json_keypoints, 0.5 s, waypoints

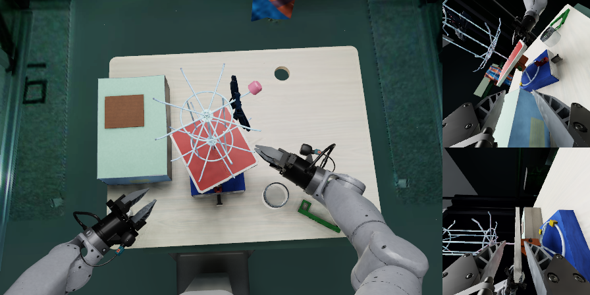R 380 -148 162, 54 84 -1, 1 -2 -100, 33. L 275 146 138, 66 -73 -18, -49 -24 -84, 48. Camera 149 -38 1163, 23 -1 -97, -5 -100 0
{"right": {"points": [316.0, -249.4, 164.1, 380.0, -147.5, 188.9, 380.7, -148.8, 136.0]}, "left": {"points": [196.1, 233.9, 160.1, 258.4, 138.4, 109.5, 292.2, 154.5, 166.7]}}

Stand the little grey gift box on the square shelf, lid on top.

{"right": {"points": [304.9, -266.3, 163.8, 369.1, -164.4, 188.3, 369.6, -165.8, 135.2]}, "left": {"points": [167.7, 314.2, 160.3, 206.9, 212.0, 97.5, 269.6, 246.6, 129.1]}}
